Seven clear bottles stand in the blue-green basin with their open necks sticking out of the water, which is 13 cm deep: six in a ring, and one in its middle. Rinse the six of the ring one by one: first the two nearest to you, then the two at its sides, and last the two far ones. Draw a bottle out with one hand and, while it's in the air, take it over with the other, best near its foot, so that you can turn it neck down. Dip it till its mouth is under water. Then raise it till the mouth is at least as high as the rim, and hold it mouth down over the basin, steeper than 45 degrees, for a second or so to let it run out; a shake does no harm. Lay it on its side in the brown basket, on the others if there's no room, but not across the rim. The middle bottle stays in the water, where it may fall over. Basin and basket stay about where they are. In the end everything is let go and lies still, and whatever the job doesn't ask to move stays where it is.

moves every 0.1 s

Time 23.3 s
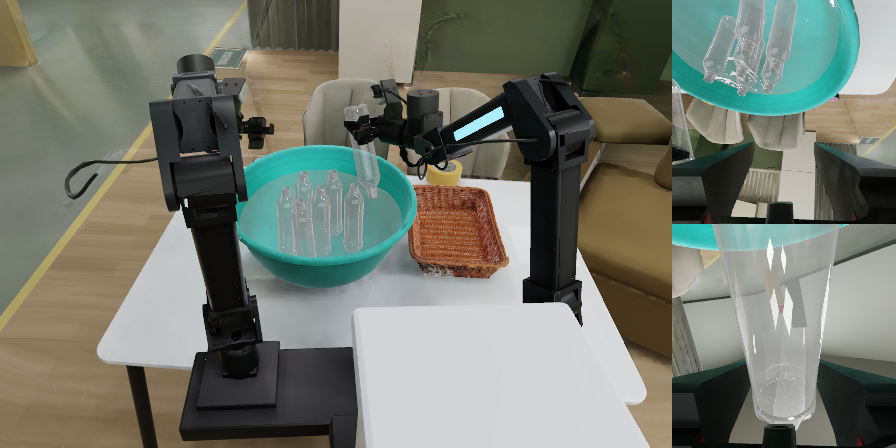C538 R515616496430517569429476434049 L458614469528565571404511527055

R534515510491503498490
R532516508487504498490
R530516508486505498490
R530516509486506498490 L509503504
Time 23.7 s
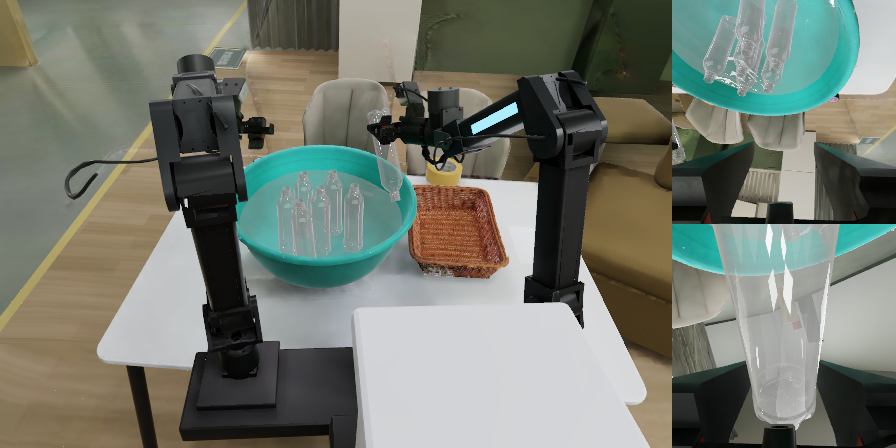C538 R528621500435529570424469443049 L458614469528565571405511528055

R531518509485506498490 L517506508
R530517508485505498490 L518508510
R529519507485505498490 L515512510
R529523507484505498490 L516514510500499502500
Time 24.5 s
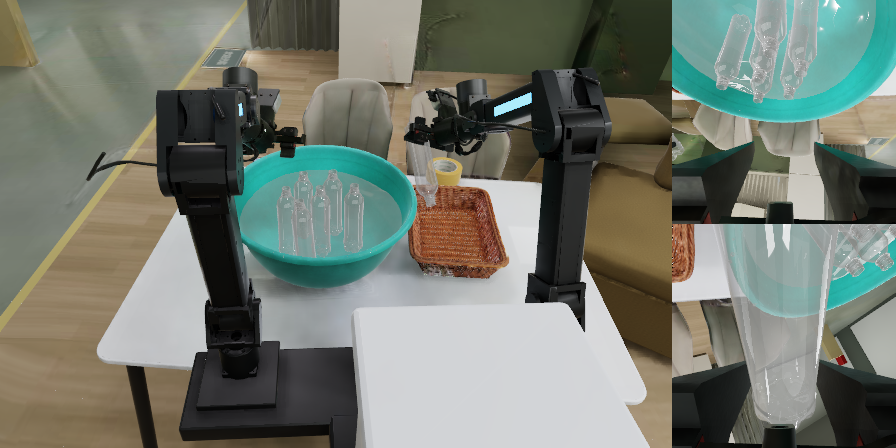C538 R551633507448555565416457469049 L473623475529566570405509531055

R526527507485505498490 L511518508500498503500
R525529506484505498490 L510520508
R524528505485505498490 L508520507500499502500
R524530505485506498490 L507518506
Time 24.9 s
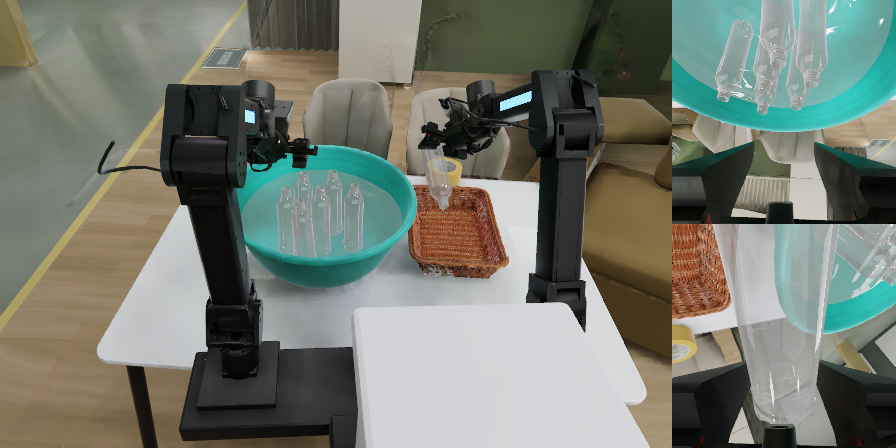C538 R561642510453567557413454483049 L478630477528567569405507531055

R524532506484506498490 L506517505500499502500
R523532505485506497490 L505516505
R521534504485506497490 L502514504500499503500
R519535505484506497490 L501512503
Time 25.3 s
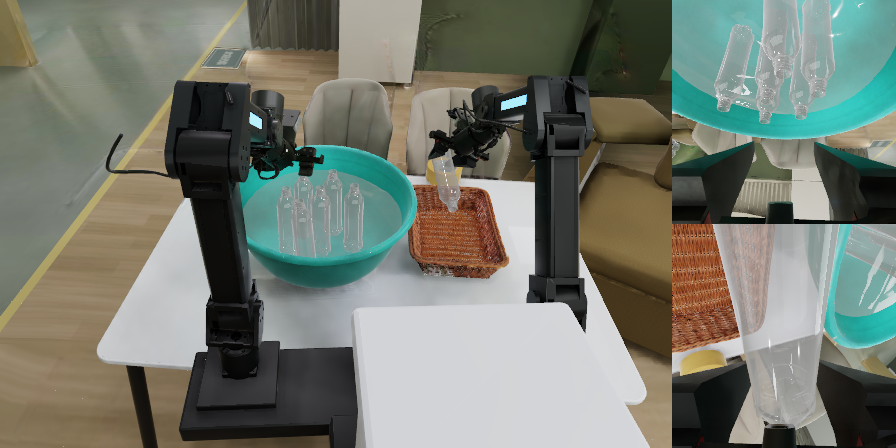C538 R569652513459577548411454497049 L480636479527568569405506532055

R518535504484506498490 L501511502500500503500
R516538502486505498490 L501510502
R513540503488505498490 L500509501499500503500
R512541503488505498490 L499508501499500503500
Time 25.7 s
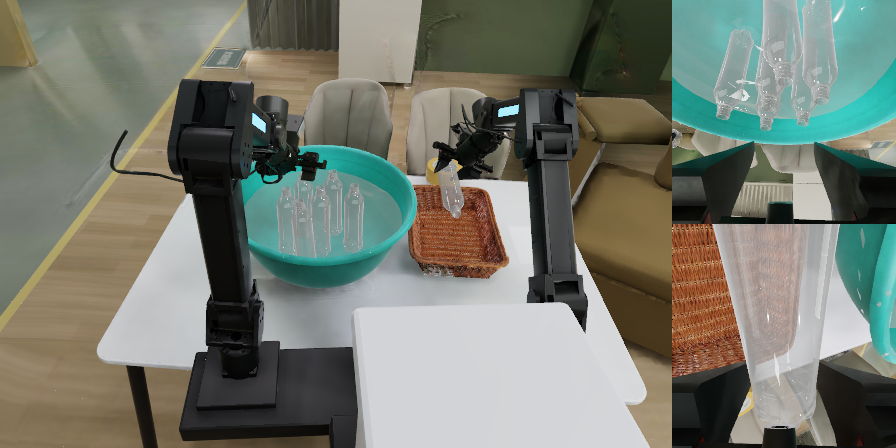C538 R575665516463585538410457509049 L481639479526569568406504533055

R508542503492503499490 L499507501
R505543502495502499490 L499506501500500503500
R502542503497501499490 L499505501500500503500
R497541504 L499507501
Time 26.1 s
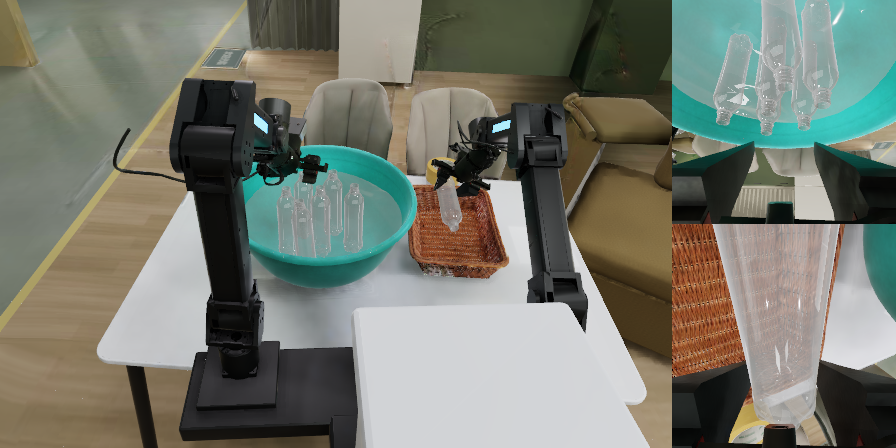C538 R577680517464587534410458514049 L482640480526570567406503533055

R494541504 L499507501
R492539503 L499507501
R494526501 L499505500500500502500
R493521501 L499505500
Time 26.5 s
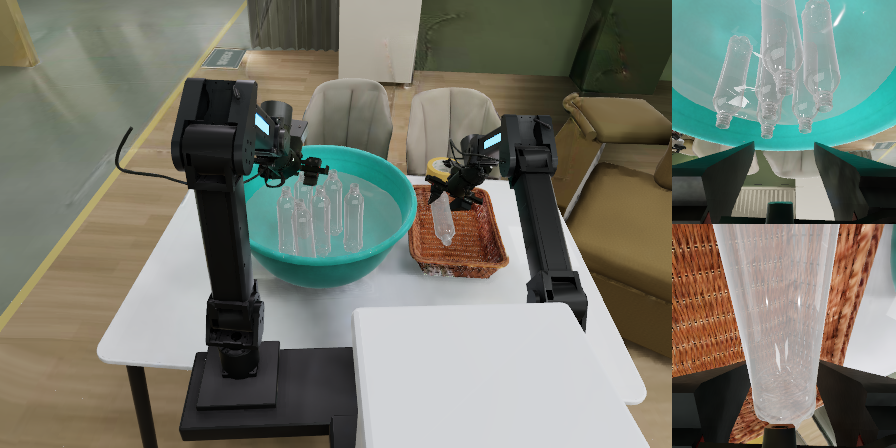C538 R574691518464587534410458514049 L482642480526570567406502534055

R493520501 L498506500
R493523499 L498506500
R494521498 L499505500
R495517499 L499504500
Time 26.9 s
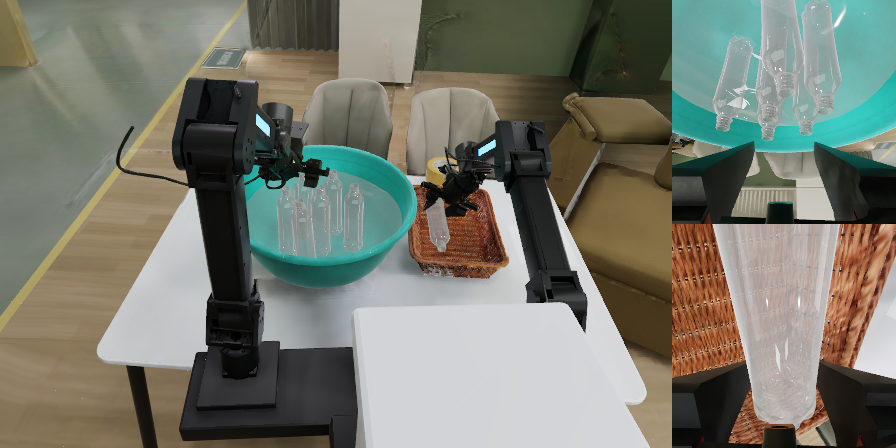C538 R572696518464587534410458514049 L483643480526570567406502534055

R496514499 L498505500
R496513498 L498506500
R497513498 L498506500
R497514498 L498505500
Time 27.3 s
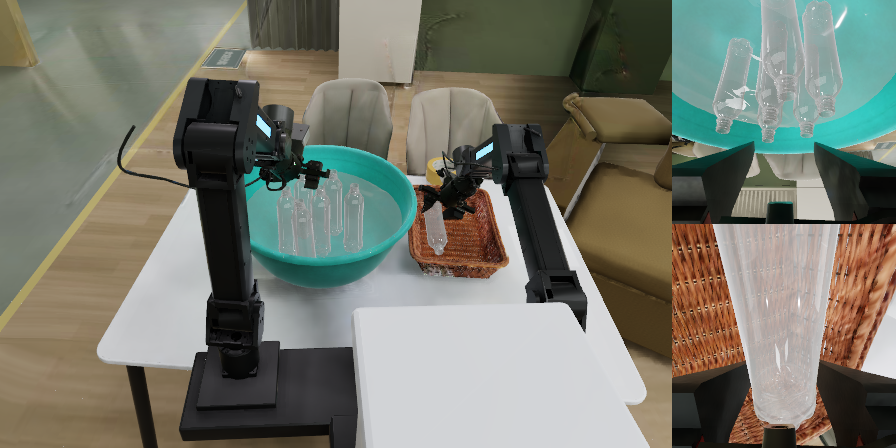C538 R571699519464587534410458514049 L483644480526570567406502534055

R496514498 L498505500
R497511498 L498504500
R498508497 L498504500
R500506497 L498503500
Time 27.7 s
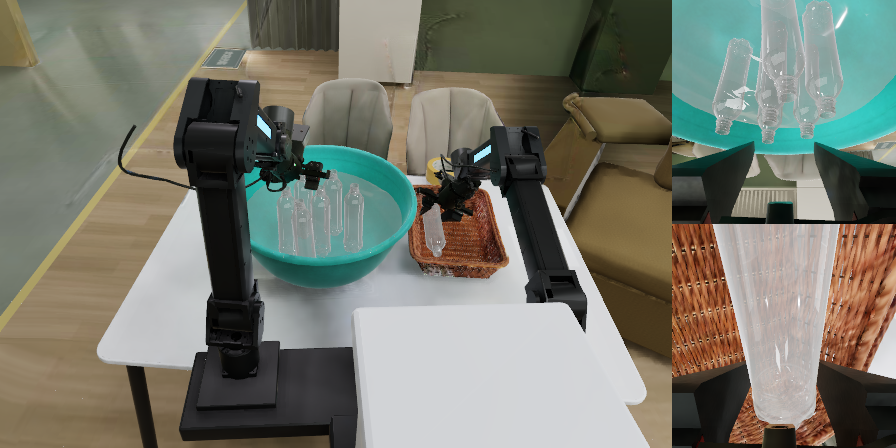C538 R570701519464587534410458513049 L483644480526570567406502534055

R500506497 L498503500
R500506497 L498503499
R500506497 L498503499
R499506497 L498502500
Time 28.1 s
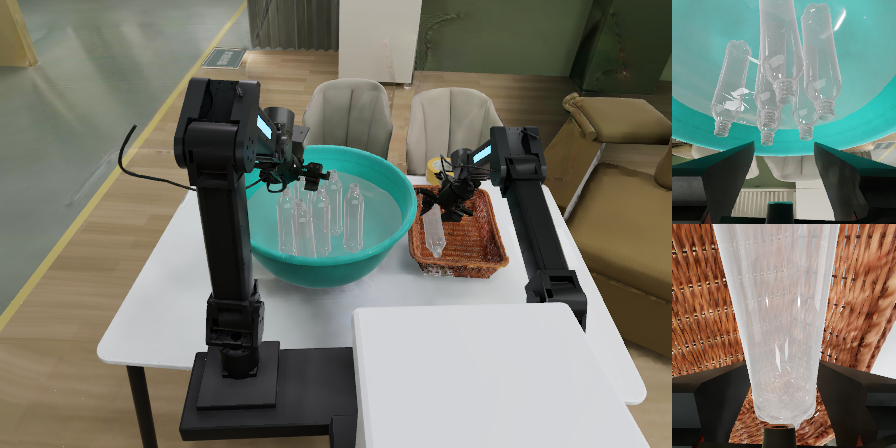C538 R571701519465587534410458514049 L482645480525570567406501534055

R499504498
R499502498
R500501499
hold
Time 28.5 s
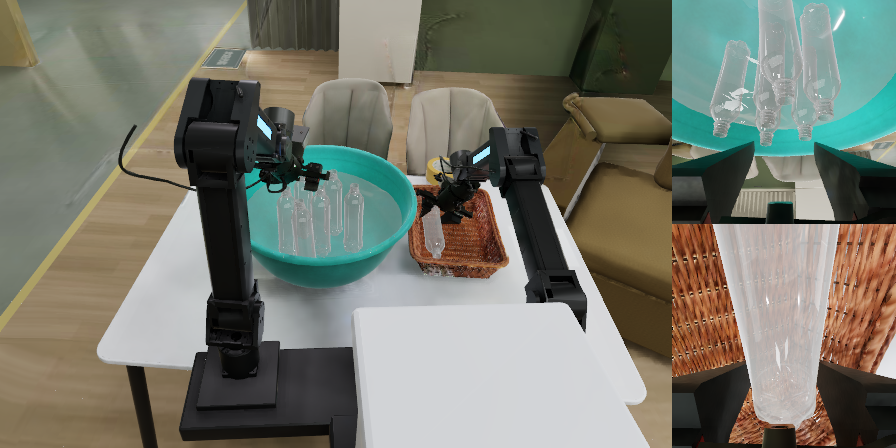C538 R570702518465588533410459514049 L482645480525570567406501534055

hold
hold
R500500500500500500514 L500514502
R500500500500500500512 L500528504
R504491497500500500510 L500534505
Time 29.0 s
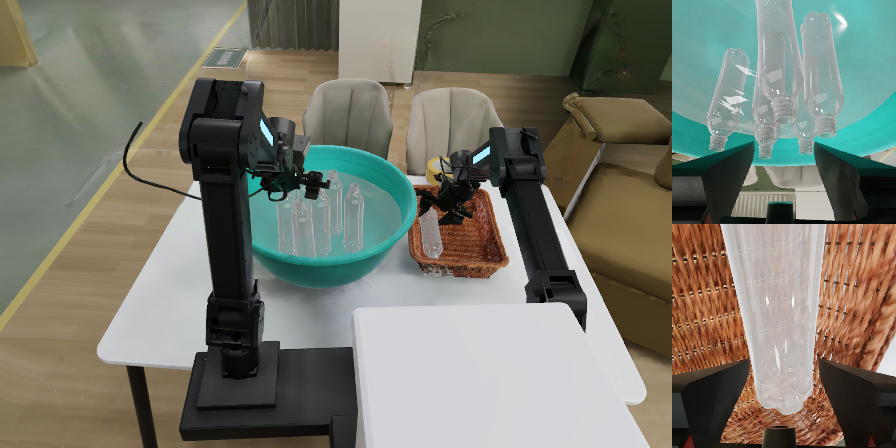C538 R570702518465588533410459515059 L482653481524571566406501534055

R508481493 L500530506
R513469490 L501521506502499500493
R515463490 L501515505502499500493
R510474493 L500508504501499500495
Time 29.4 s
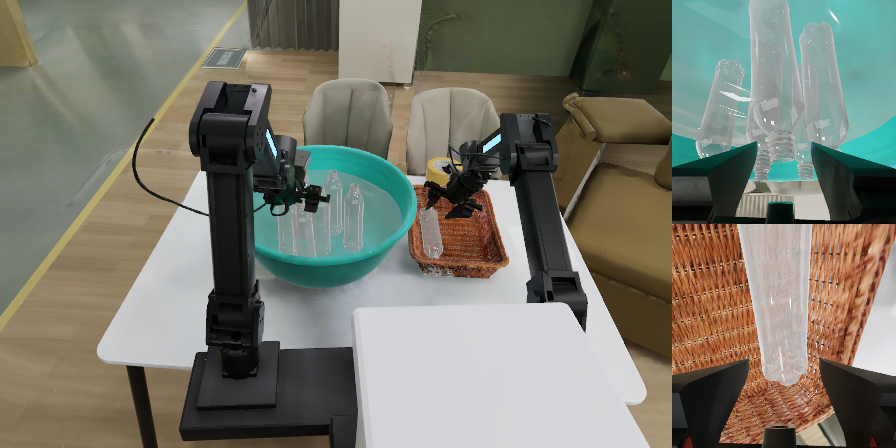C538 R575692514466588534410459516060 L482661482524570567406500533049

R503474492501499501526 L500503501500500500460
R498469488500499501526 L501500500500500500460
R497463490501499501514 L500500500500500500466
R492463490501501502500 L500500500500500500476
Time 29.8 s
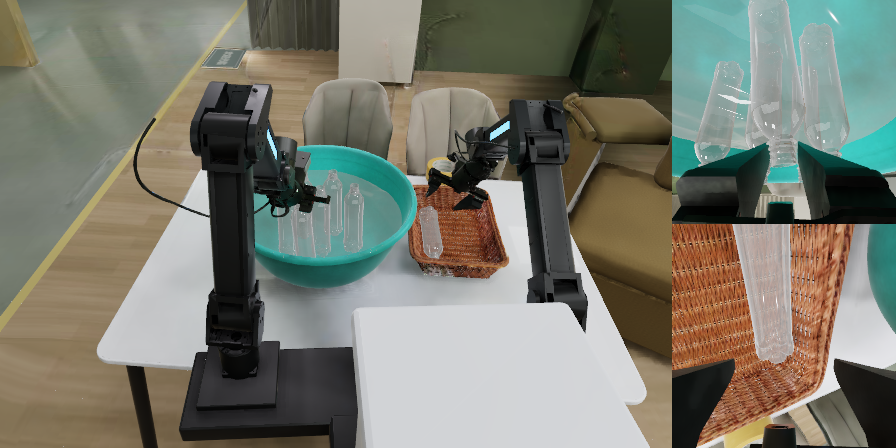C538 R575681511465587534410458515084 L482662482523570567406500533025

R488466485500502504500 L501500500500500500476
R488468486500502504500 L500500500500500500476
R486467487501503506500
R485467485501505507500
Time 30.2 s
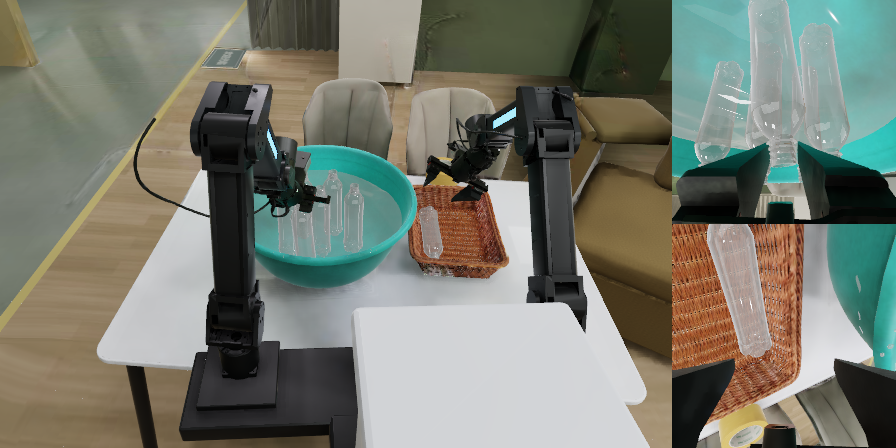C538 R570670505462586535413454518085 L482662482523571567406500533025

R485468487501505508500
R481462486502506509500 L501481500
R477457482502508511500 L501462501
R473454481502509512500 L501446502501500499490
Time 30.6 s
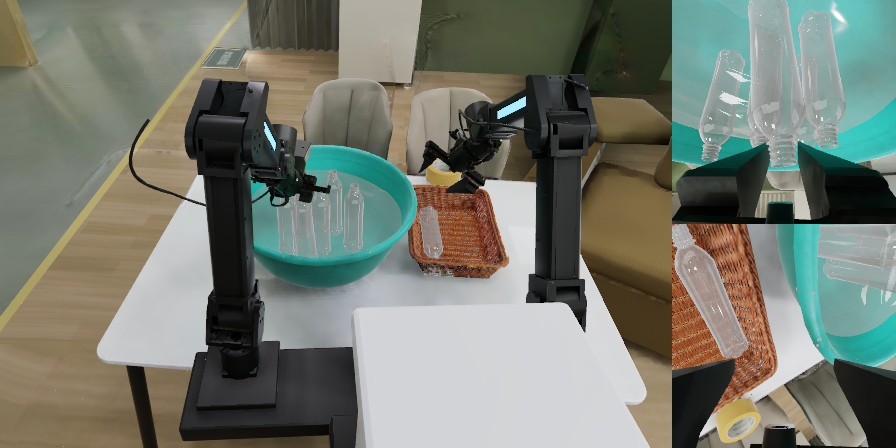C538 R563656498457581540421445525085 L482652483524570568406500533024

R471454481502509512500 L501443499500499498490
R471456480502509512500 L493447493501496493490
R472456481502509512500 L486450490503493488490
R470457482502509513500 L482457489505492484490
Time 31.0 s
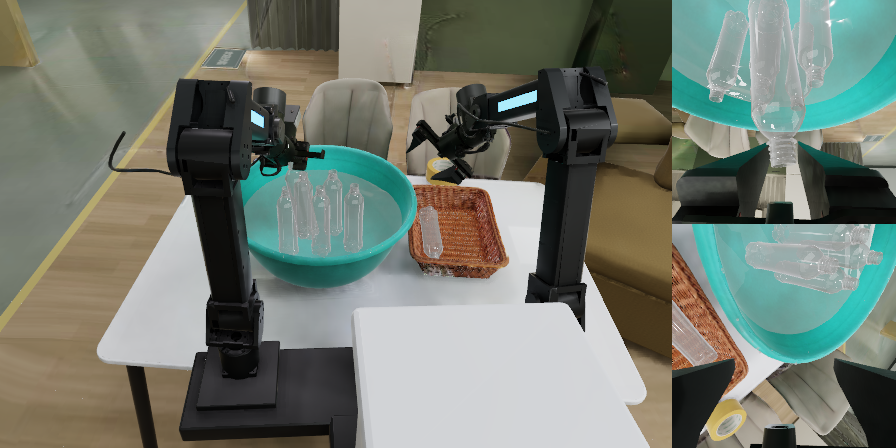C538 R551640491450573547432433531085 L479631482525564573404507527024

R469458482502510512500 L484460489507491482490
R469460483502510512500 L486465488508491481490
R469461484502510512500 L488467489508491482490
R473468488502511512500 L490468491509491482490
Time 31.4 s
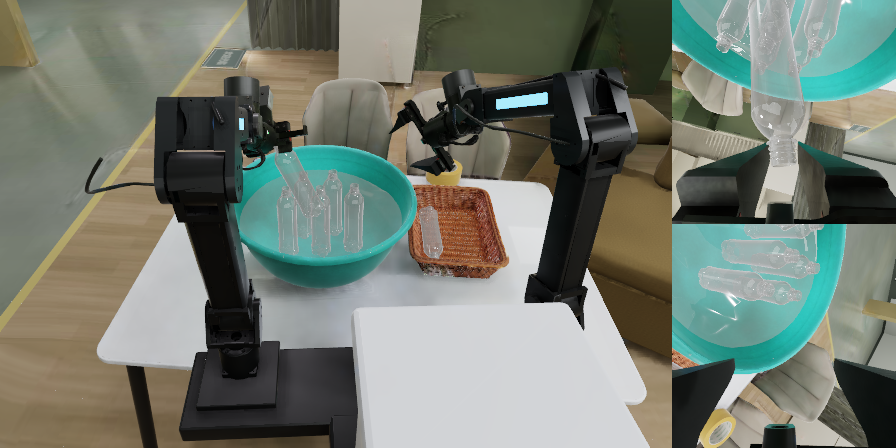C538 R538626483445564554447424537085 L472618477528550582405526517024

R477473491502511512500 L493470491509491481490
R483479495502511512500 L496473492509491481490
R485482496502511513500 L498475493509491482490
R489485498503511513500 L501478494509491482490
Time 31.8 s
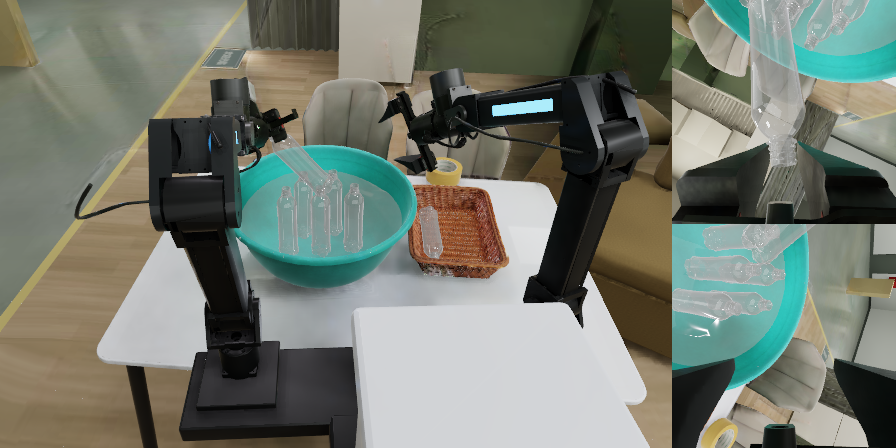C538 R530621480444555562464417542085 L470609474527535590411546509024

R491487500503511513500 L503480495509491482490
R493488501503511513500 L506483496510490482490
R494488501503511513500 L509485497510490482490
R495489501504510513500 L512488498510489482490
